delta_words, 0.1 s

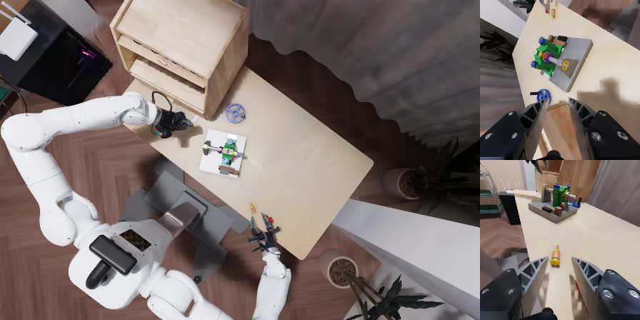R 81 1234 -207, -32 51 80, 89 -12 43, 41. L -228 1116 202, 62 77 -12, -77 58 -25, 32. Camera 1280, 0 100 5, 100 0 0

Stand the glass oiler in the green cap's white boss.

R left 2 down 4 near 5 tipnear 1 cw 2 tipleft 3 close 1 L close 1
